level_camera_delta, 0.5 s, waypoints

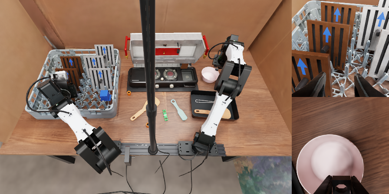R 453 759 683, 12 94 33, 94 0 -34, 17. L -398 648 464, -23 47 85, 97 4 23, 31. Camera 880, 0 86 52, 100 1 0

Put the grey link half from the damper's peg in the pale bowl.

R498562494492501503486 L528472513507476497501
